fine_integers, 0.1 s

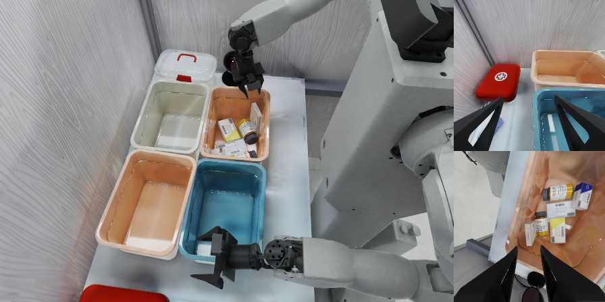R 343 -328 219, -28 16 -95, 92 33 -21, 41. L 444 249 219, 93 1 -36, 0 -100 -1, 89. Camera 351 451 1030, 6 -54 -84, -99 -11 0
34281,-32839,21912,-16548,-22780,419,4055,44432,24900,21946,-25827,30,-17683,8892

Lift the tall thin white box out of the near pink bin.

34078,-33583,20193,-16269,-22949,646,4120,44432,24901,21946,-25827,30,-17683,8877
